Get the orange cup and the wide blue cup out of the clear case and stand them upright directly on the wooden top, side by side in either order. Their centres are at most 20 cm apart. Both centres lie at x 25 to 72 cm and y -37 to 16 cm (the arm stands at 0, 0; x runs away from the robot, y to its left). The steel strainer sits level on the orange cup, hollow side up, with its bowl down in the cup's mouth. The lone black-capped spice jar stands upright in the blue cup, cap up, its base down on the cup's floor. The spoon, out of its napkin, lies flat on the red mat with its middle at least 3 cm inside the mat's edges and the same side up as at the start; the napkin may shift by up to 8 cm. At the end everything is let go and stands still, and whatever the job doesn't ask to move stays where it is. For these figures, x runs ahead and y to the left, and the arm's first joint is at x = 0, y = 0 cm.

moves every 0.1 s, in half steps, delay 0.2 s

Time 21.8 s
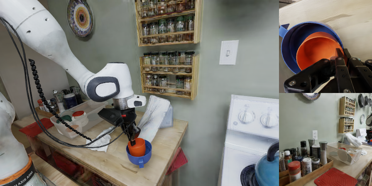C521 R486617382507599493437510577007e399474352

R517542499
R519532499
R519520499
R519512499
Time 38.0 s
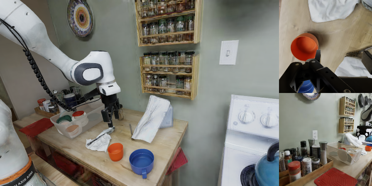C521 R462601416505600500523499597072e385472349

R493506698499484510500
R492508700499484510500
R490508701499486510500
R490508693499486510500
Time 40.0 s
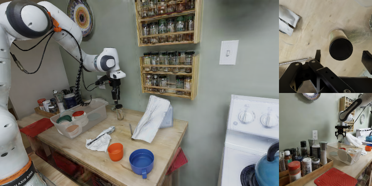C521 R458604476500600499504500600072e406484382

R501496498
R498496499
R496496499
R497498497
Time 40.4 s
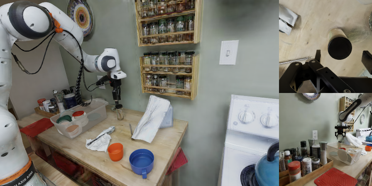C521 R459604476500600500505500600072e407484383

R497498497
R497498497
R497498497
R497498497
R495514496
R493530496
R493546496
R495556496
R498562499
R500564500
R501558502
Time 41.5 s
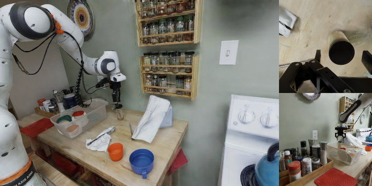C521 R458609475500600500505499600072e407485384

R501550502
R501536502
R501522502
R502514501499500498460
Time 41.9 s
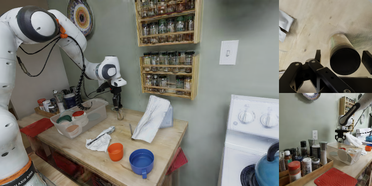C521 R458616475500600501505499600072e409487386

R504510501499500498460
R502508501499500498460
R502508501498500499460
R502510499498500499460
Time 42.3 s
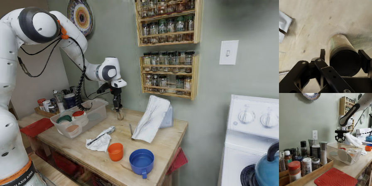C521 R458617476500600501505499600049e409488387

R502510499498500499460
R502510499498500499460
R502510499
R502510499
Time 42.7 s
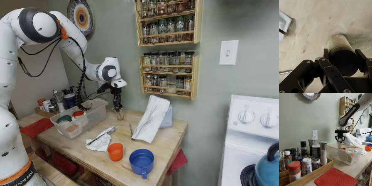C521 R458617476500600501505499600048e409488387

R502510499
R502510499
R502480499
R502452499
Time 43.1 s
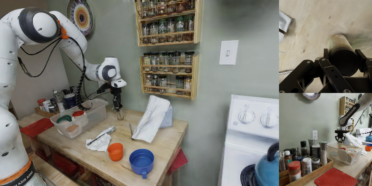C521 R458617476501600501505499600048e409487387

R502436499
R502420499
R501424498
R499436496
R497450495
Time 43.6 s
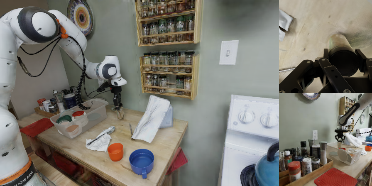C521 R458613476501600500505500600048e409487386

R495460494
R497468497
R497476497
R496488499
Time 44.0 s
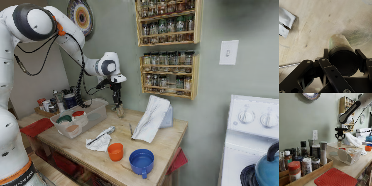C521 R458608476501600500505500600048e407485384

R496498501
R496504501
R496506501
R496506501
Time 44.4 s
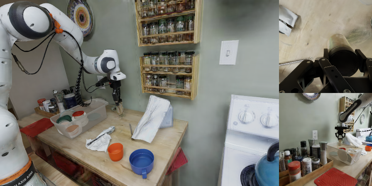C521 R458606476501600500505500600048e406484383

R498506501
R498506501
R499504502
R501504502
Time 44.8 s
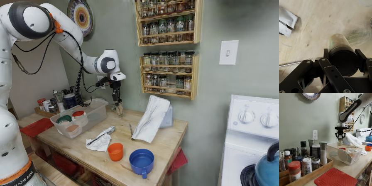C521 R458606475500600500505500600048e407484383

R501504502
R503502503
R503478497
R505454491
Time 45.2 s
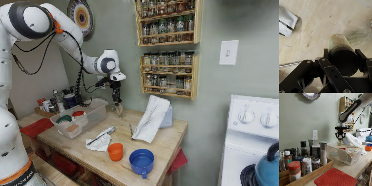C521 R458606475500600500505500600048e406484382

R509444446501496498490
R514440402500492500490
R516454353500488500490
R517468318500486500490
R514480300499486498490
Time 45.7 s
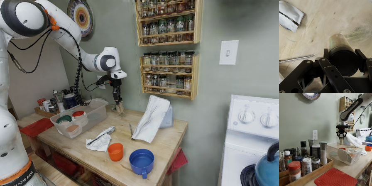C521 R461601467500600500501500600048e404481376

R513484298501486496490
R512486301503486497490
R512486308505484497490
R523484313506484495490
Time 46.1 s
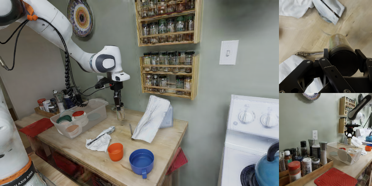C521 R465600438499600498494502600048e397475363

R533484320506484495490
R548486327506484495490
R562486330504484495490
R579488335502482492490
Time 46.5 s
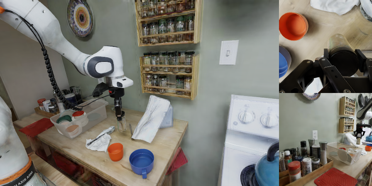C521 R471599411497600499487500599048e390473351

R592490341502482492490
R594490354500482494490
R593492365500484494490
R579506398497486495490
